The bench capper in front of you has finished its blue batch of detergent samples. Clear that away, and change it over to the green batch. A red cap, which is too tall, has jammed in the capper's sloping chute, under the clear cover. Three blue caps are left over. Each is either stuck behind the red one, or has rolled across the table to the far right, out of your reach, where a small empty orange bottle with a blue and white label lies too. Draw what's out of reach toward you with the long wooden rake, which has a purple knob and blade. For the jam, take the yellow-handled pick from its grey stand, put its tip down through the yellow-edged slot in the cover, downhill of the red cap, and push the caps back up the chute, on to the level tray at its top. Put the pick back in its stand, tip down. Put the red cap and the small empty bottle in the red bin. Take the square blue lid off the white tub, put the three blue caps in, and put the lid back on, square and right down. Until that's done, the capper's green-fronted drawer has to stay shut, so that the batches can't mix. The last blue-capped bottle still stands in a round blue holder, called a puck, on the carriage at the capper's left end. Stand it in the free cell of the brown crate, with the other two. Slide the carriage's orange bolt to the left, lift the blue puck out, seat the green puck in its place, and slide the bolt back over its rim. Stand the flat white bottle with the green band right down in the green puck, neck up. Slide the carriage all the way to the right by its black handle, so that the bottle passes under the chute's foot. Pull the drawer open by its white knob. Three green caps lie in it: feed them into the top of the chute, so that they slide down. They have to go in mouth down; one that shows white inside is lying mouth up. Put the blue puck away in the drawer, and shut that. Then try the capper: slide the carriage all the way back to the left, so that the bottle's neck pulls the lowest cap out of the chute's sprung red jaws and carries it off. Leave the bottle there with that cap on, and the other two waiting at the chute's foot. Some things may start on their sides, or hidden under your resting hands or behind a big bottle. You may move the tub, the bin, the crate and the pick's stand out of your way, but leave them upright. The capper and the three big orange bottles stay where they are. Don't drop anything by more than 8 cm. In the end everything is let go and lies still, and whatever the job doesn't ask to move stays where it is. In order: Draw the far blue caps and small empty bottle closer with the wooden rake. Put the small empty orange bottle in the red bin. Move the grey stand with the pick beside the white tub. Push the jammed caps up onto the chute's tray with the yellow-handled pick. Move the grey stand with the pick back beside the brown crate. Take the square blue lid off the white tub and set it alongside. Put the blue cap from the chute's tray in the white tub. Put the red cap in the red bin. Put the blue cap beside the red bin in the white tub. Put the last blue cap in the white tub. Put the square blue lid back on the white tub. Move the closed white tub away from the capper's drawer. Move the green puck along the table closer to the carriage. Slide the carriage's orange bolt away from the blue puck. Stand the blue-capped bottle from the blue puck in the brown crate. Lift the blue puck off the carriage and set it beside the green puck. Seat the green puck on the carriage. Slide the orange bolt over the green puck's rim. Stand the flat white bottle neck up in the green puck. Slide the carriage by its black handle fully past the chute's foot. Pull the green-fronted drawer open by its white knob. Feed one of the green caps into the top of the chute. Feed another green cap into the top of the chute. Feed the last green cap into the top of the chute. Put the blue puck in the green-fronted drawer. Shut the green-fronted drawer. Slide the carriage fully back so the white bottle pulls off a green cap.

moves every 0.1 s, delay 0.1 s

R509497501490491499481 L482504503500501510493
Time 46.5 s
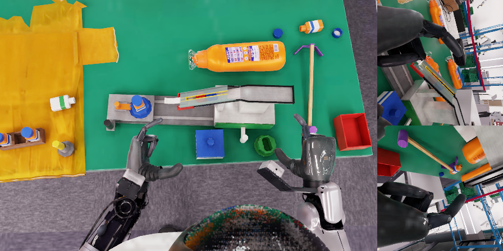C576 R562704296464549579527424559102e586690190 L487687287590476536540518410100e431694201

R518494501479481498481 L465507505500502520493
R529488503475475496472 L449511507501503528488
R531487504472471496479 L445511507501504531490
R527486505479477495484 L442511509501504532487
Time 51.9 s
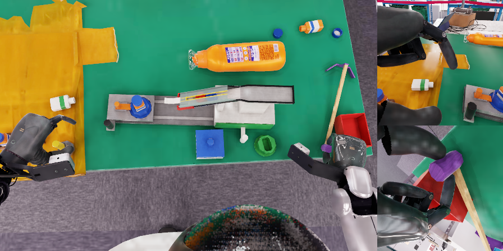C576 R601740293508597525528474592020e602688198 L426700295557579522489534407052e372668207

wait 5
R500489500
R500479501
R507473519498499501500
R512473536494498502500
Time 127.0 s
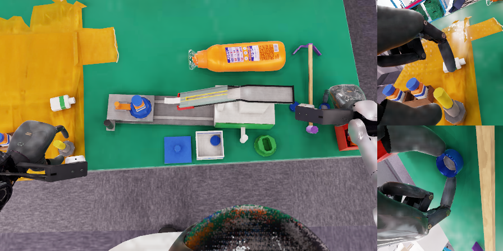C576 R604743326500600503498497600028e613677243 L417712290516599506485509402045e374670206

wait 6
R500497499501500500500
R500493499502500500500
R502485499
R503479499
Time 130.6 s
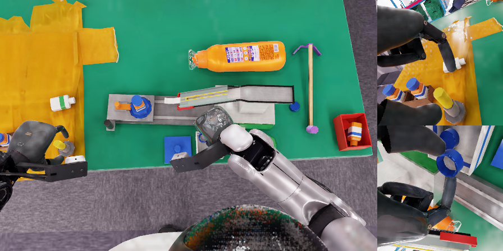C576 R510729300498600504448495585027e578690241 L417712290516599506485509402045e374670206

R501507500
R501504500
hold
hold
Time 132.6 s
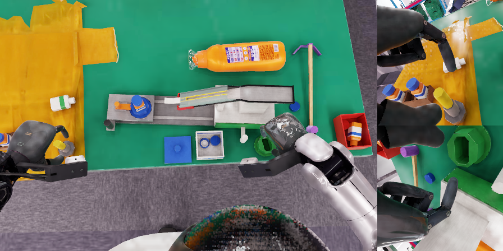C576 R558727296501600505455496589042e611684226 L417712290516599506485509402046e374670206

R546507536500504498505
R540506549501504499505
R538507557501504499500
R526504547501503499500
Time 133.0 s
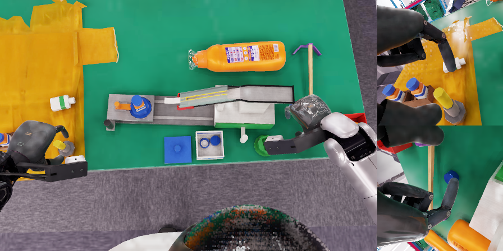C576 R576731312503600504460497591046e615679234 L417712290516599506485509402046e374670206

R517501534501503499500
R507501517
R501499506
hold
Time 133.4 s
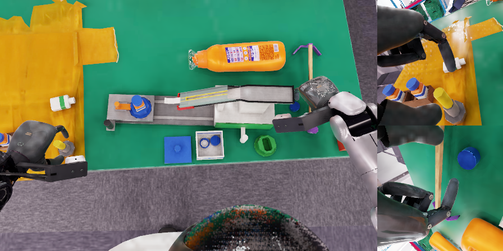C576 R582732324504600505463497593046e612677244 L417712290516599506485509402046e374670206

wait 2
R498512507
R498524513
R498525508
R499521503
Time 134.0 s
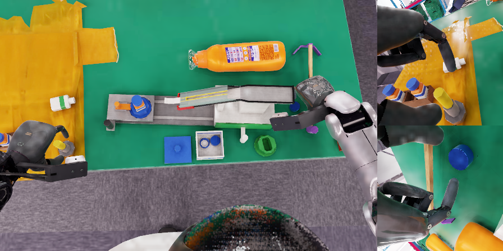C576 R581738327504600505462497593046e609678246 L417712290516599506485509402046e374670206

R500514500
R499506500
R499501501500500500475
R500500500500500500475
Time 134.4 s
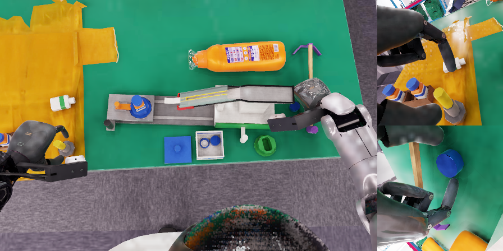C576 R581743327504600505463497593041e606679248 L417712290516599506485509402046e374670206

R500500500500500500491
hold
hold
hold
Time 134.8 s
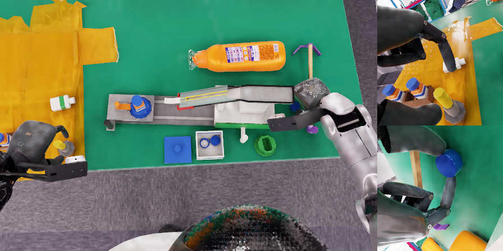C576 R581743327504600505462497593028e606679248 L417712290516599506485509402046e374670206

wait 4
R500497500
R499493500502500501500
R500485500
R502480499
R490479477500498500500
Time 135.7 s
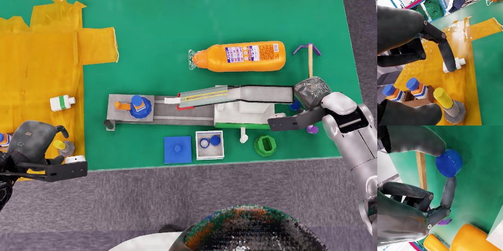C576 R580739327503600506462495592028e608679245 L417712290516599506485509402046e374670206

R477480454500495500500
R470484442500494500500
R470484444500494500500
R464487453499494500500
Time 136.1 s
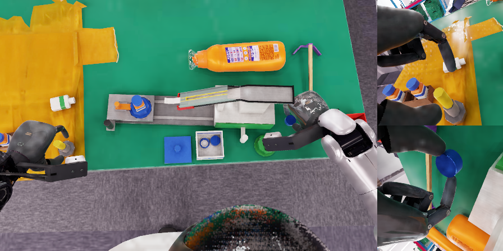C576 R571730310503600508456494590028e614680234 L417712290516599506485509402046e374670206

R460489462499494500500
R448492473500494501500
R442496482500494501500
R436497491500494502500
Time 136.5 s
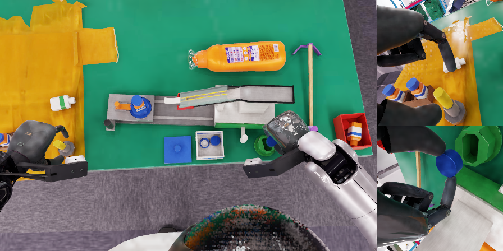C576 R554726295504600507449496586028e611684228 L417712290516599506485509402046e374670206

R433497497500494501500
R431498499500493501500
R431498500500493501500
R455504500500496501500
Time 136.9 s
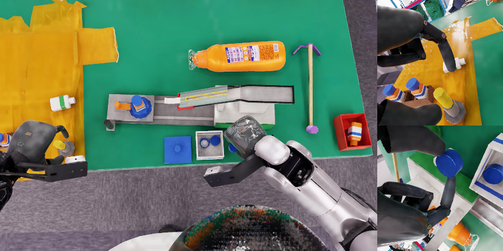C576 R528726292503600507442496581028e595690233 L417712290516599506485509402046e374670206

R478509500
R495508500
R498502500
hold
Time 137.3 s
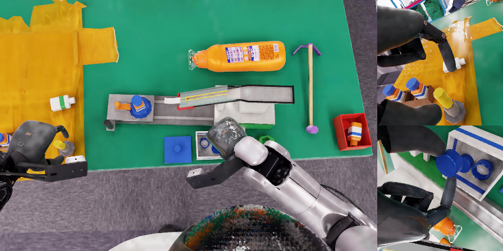C576 R519729292502600507440495580028e588691236 L417712290516599506485509402046e374670206

hold
R500503500
R500507500
R500509500
R500508499
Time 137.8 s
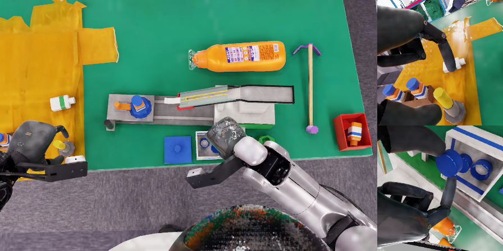C576 R519730292501600507440495580028e588691236 L417712290516599506485509402046e374670206

R501504499
hold
hold
hold
R500500499500500500516
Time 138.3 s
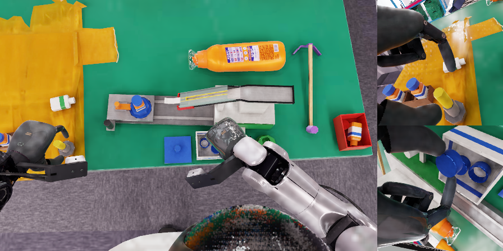C576 R519731292501600507440495580028e587691235 L417712290516599506485509402046e374670206

R500500499500500500516
R500498500500500500508
R500497500
R500489500
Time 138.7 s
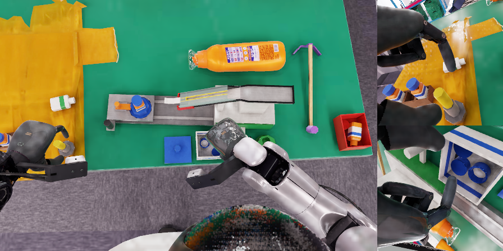C576 R519731292501600507440495580035e587691236 L417712290516599506485509402046e374670206

R500482500
R478487502500496501507
R456495503499492502507
R446500501498490503509
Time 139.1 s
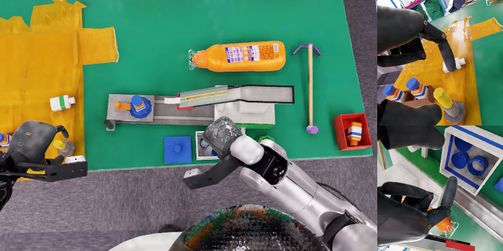C576 R514727291501600506437496577039e584691238 L417712290516599506485509402046e374670206

R447503502499490503508
R460507502499492502507
R473509502499495501505
R488505502
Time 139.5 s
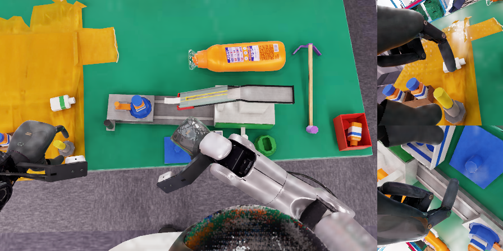C576 R496730291497600503428496569046e572689244 L417712290516599506485509402046e374670206

R495500501
hold
hold
hold
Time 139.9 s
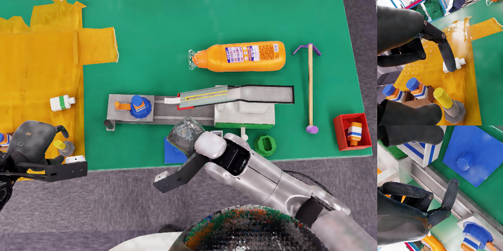C576 R494731291497600503427496568047e570688245 L417712290516599506485509402046e374670206

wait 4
R496512504500500500489
R492524509500499500489
R495524505500499499495
R498518502
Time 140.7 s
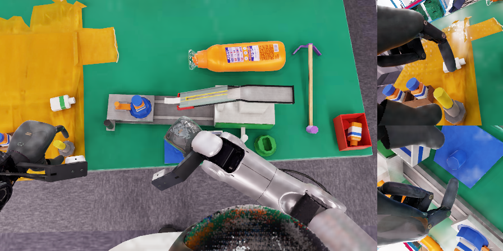C576 R491737293497600503427496568041e567687246 L417712290516599506485509402046e374670206

R500513500
R500509500
R500504500500500500473
R500501499500500500473
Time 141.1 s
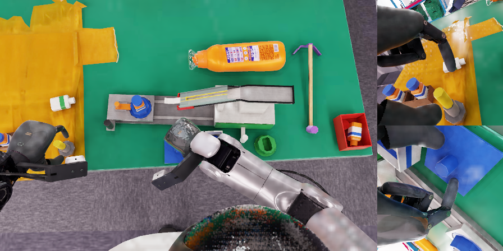C576 R491742293497600503427496568030e566687247 L417712290516599506485509402046e374670206

R500500500500500500494
hold
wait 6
R500496499500501501500
R500493499
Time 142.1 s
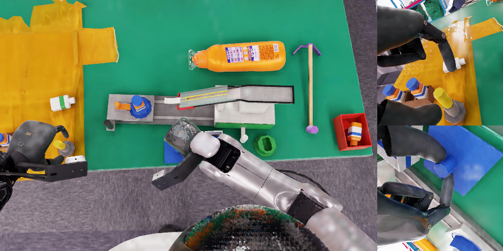C576 R491741293497600503427496568016e566687247 L417712290516599506485509402046e374670206

R500488500
R500484500
R503469501
R506456502
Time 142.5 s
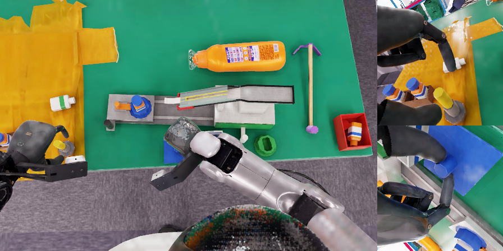C576 R491736292497600503427496568016e568687246 L417712290516599506485509402046e374670206

R523466504501500502500
R540483505
R554498505
R556500504
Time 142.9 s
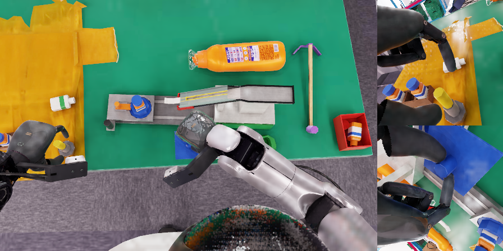C576 R502724294495600503426494567016e577687247 L417712290516599506485509402046e374670206

R537507503
R517513502
R504509499
R502504499
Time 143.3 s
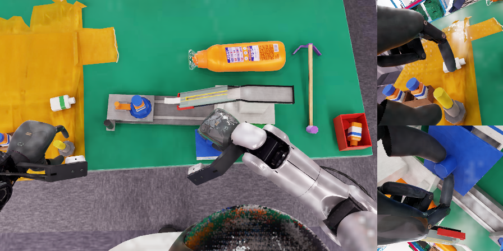C576 R514727296495600503427494568016e588687245 L417712290516599506485509402046e374670206

hold
hold
R500502500
R500504500
R500506500501500501500
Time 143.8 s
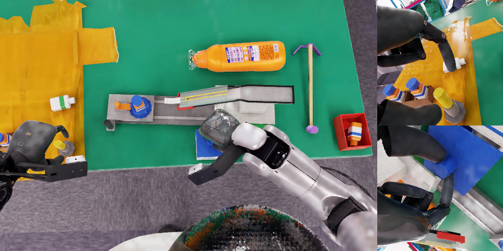C576 R515728296496600503427494568016e588687245 L417712290516599506485509402046e374670206

R500506500
R501506499
R500505500
R500505500
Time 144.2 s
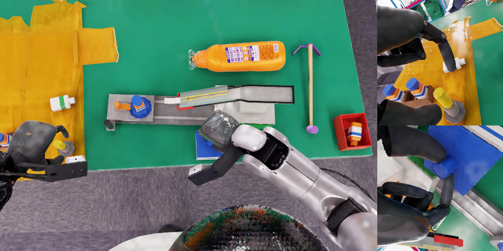C576 R515730296495600504427493568016e588687244 L417712290516599506485509402046e374670206

R500504500
R500503499
R499503499
R499503500
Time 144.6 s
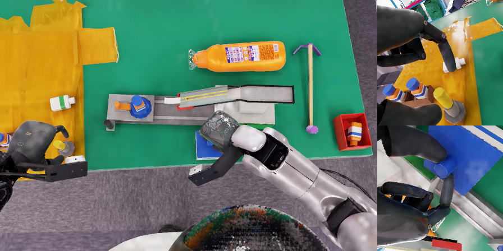C576 R515731296495600504427493568016e588687244 L417712290516599506485509402046e374670206

R499503500
hold
hold
hold
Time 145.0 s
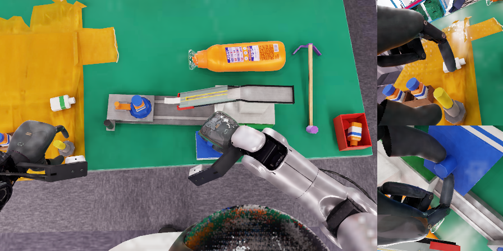C576 R515732296495600504427493568016e588688244 L417712290516599506485509402046e374670206

hold
R500499500501500500516
R500499500501500500516
R500497500500500500512
R501495500500500500507
R501483501
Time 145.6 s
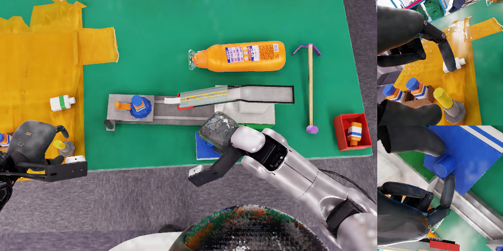C576 R515732295495600504427493568027e588688244 L417712290516599506485509402046e374670206

R501473502
R502482500501516505531
R505496497501531509531
R504506487499535512540
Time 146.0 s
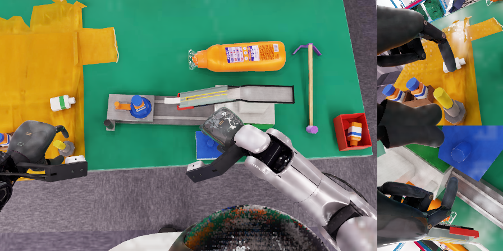C576 R516725296492599507439489578048e587689239 L417712290516599506485509402046e374670206

R503505487499536512531
R503504489498527509528
R501503491498519507517e468504461
R501500497500510503509e477502476
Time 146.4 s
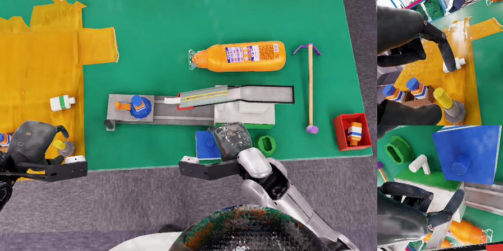C576 R518727293483598512480484597092e579695219 L417712290516599506485509402046e374670206

R498500497499503502500
R501499501
R501499501
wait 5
R497511509
R493522517
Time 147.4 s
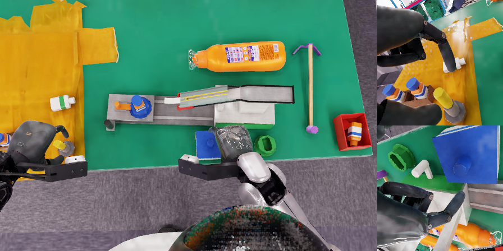C576 R517728292481597513486485598096e574696215 L417712290516599506485509402046e374670206

R495522513
R497517505
R498512501
R499509500
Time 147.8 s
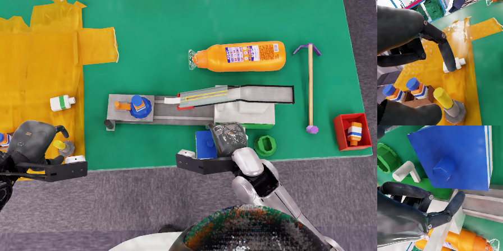C576 R516736296481597513486485598096e572696218 L417712290516599506485509402046e374670206

R499504500500499500473
R499501500500499500473
R499500500500499500489
hold
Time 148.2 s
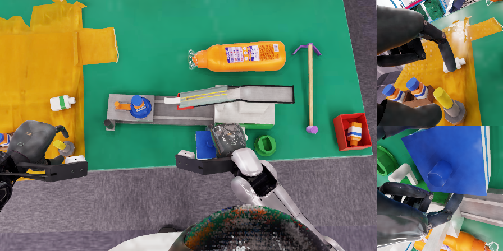C576 R515737296481597513486485598079e572695218 L417712290516599506485509402046e374670206

hold
hold
R500500500500500500507
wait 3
R500496500500501500500
R501493500500503499500
R500484500
R499478500
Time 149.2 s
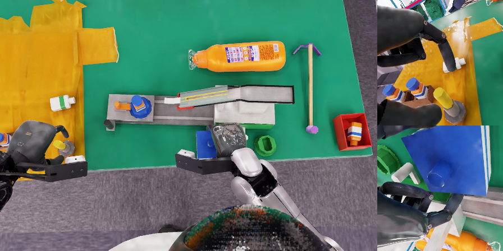C576 R516735296483598512487485598078e572696218 L417712290516599506485509402046e374670206

R520466498501502501500
R542458495501504501500
R554455495501506500500e509500479
R552455494501506500500e501500482
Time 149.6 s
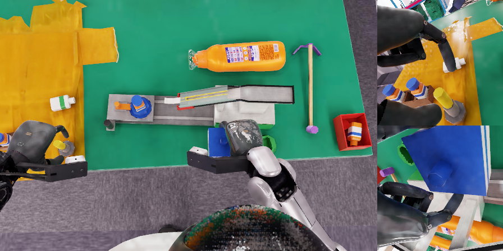C576 R527721295483598513490485598078e576696215 L417712290516599506485509402046e374670206

R550456495501506501500
R550456495501505501500
R554462501501506500500
R556468507502506500500
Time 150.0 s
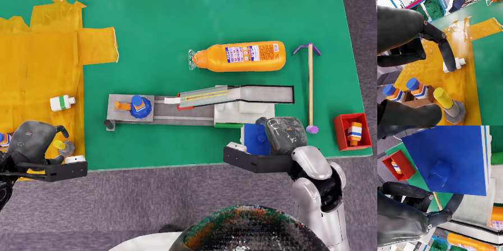C576 R547704293483598513497486599078e579695212 L417712290516599506485509402046e374670206

R560478514502506499500
R562485519501506499500
R564493523501506499500
R565496526501506499500
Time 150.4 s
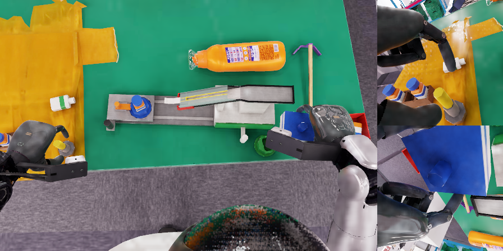C576 R571696299484598515504485599078e589694219 L417712290516599506485509402046e374670206

R565500526500505499500
R563501527501505499500e548479510
R555512529501506499500e541480508
R548521530500506499500
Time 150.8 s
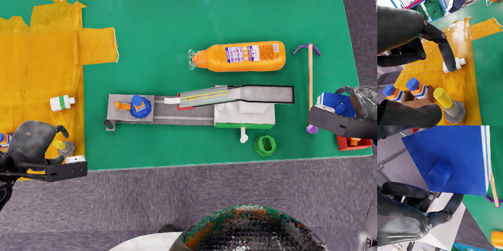C576 R595697311485597517511484598078e605688225 L417712290516599506485509402046e374670206

R533534532499504499500
R526541536500504499500
R518548537499504500500
R517549538500505500500
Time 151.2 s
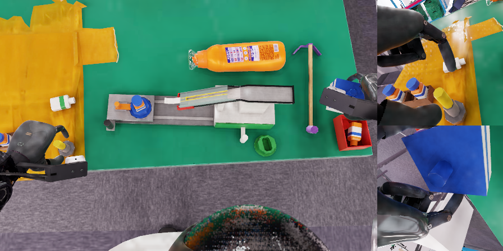C576 R608713326487598518517485597078e610683233 L417712290516599506485509402046e374670206

R512549534500504500500
R510549529500503500500
R504531518
R498513507
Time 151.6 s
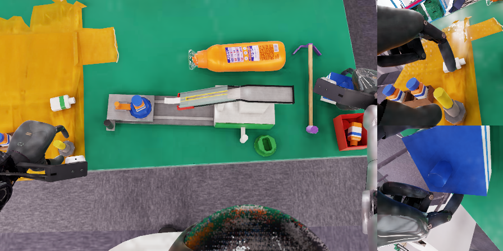C576 R613734338488598518522485596078e606679247 L417712290516599506485509402046e374670206

R499505503
R499505501
R499502502
hold
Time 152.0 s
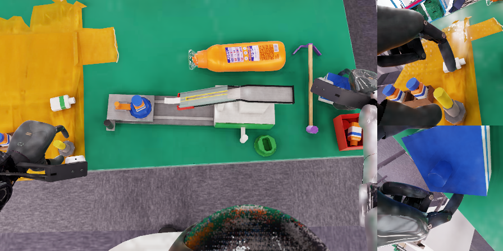C576 R613737339488598518522485596078e604678250 L417712290516599506485509402046e374670206

hold
hold
hold
R500499501500500500516
R500499501500500500516
